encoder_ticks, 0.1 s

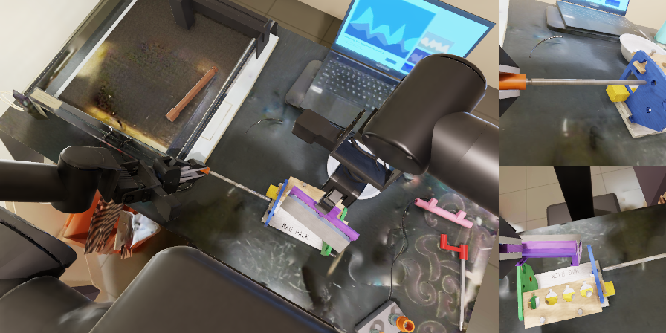R joints -102 -24 102 -104 -85 81 34, 321 -66 295, -36 4 -93, 92 -17 -36, 8. L joints 20 78 -41 -122 -15 12 11, 291 243 102, 64 -47 -61, -70 -4 -71, 17. Camera 166 16 899, 24 13 -96, 49 -87 0
888,1775,3209,870,1080,2974,2434,8,2279,2939,1583,658,1877,2182,2174,17

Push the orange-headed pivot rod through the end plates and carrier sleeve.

843,1785,3269,801,1030,2910,2311,0,2279,2939,1583,658,1877,2182,2174,0
